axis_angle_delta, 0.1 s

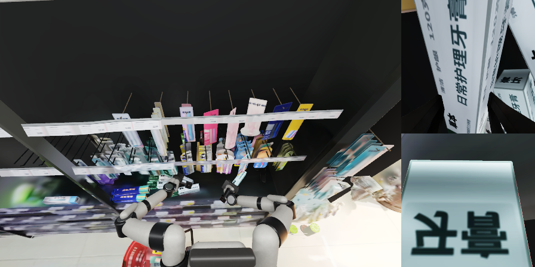R 459 -171 46, 48 -42 -77, 67 74 1, 35. L 516 214 95, 58 -9 -81, -73 39 -56, 44. Camera -48 44 1211, 66 0 -75, -3 -100 -3

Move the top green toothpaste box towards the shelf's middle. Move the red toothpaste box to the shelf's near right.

right position: -0.1 -0.1 0.1; rotation: -0.95 0.28 -0.12 0.3; gripper: 2.8
left position: 0.1 0.0 0.3; rotation: 0.44 0.44 -0.78 0.1; gripper: 3.7
